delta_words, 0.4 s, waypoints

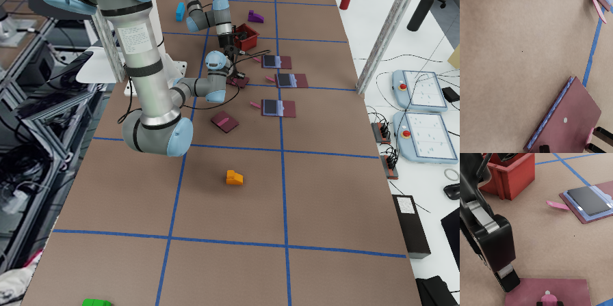R 41 955 1150, 29 74 61, 90 0 -43, 17. L 16 975 1211, 17 80 -58, 22 -60 -77, 0. Camera 1001, 1 81 59, 100 -1 0

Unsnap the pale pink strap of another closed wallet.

R left 1 down 1 tipaway 0 open 14 L left 2 up 20 away 7 tipaway 0 close 1
